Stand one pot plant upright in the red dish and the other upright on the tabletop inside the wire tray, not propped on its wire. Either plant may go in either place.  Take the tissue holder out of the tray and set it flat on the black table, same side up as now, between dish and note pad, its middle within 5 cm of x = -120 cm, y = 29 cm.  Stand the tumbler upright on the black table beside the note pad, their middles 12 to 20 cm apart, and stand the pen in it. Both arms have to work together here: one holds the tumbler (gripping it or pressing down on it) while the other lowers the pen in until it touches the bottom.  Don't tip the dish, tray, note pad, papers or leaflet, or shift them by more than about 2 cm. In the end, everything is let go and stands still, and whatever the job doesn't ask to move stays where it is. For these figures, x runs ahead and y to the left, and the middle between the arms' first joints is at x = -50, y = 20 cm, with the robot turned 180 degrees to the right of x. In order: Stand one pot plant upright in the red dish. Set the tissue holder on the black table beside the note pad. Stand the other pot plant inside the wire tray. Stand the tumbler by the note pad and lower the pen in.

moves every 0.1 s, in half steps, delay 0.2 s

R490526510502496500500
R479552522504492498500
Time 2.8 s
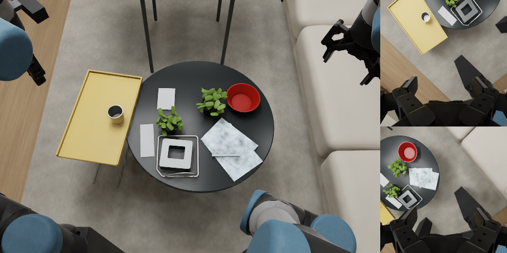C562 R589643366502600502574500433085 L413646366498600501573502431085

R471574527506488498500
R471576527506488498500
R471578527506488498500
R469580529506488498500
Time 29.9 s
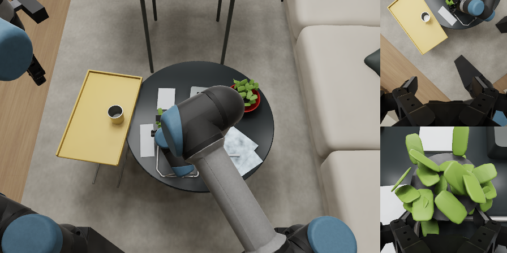C562 R483818417500586550600500500085 L413646366498600501573502431085

R502504518498500498460
R504502508498500498460
R502500500498500500460
R502500502500500500460
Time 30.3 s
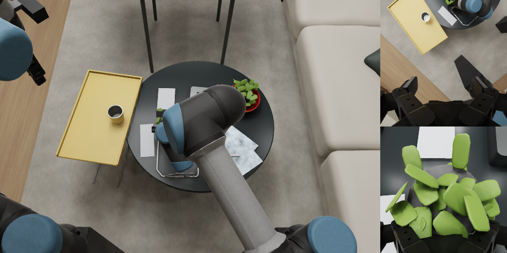C562 R483819421500587550600500500076 L413646366498600501573502431085

R502500502500500500460
R502500502500500500460
R502482502
R502464500
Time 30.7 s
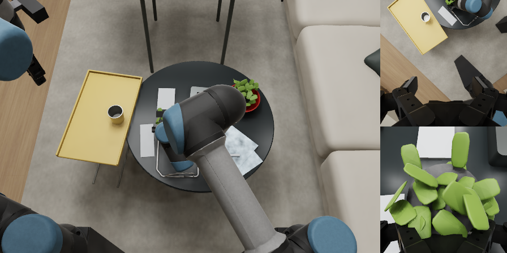C562 R483819421500587550600500500075 L413646366498600501573502431085

R502450502
R500448502
R500464504
R500480504
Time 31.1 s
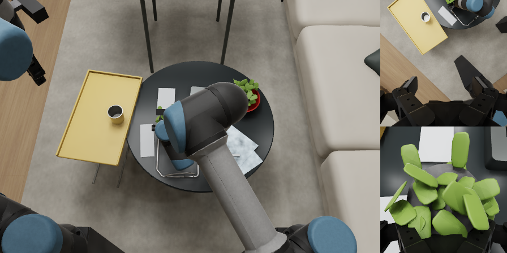C562 R484813421500587550600500500075 L413646366498600501573502431085

R500494504
R500494504
R500494504
R500494504
R500496502
hold
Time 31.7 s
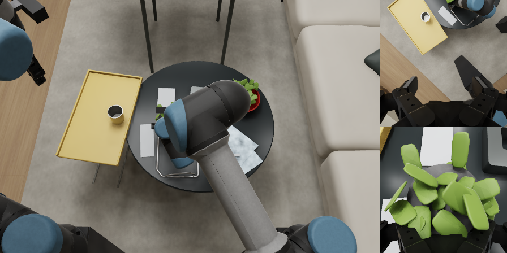C562 R483811421500587550600500500075 L413646366498600501573502431085

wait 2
R504498486
R509498472
R519498438
R524498417
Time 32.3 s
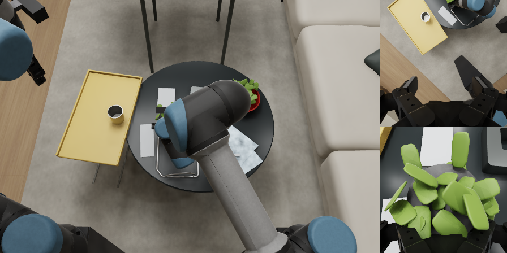C562 R484811419500587550600500500075 L413646366498600501573502431085

R533500385
R537498375
R535510383
R528522403
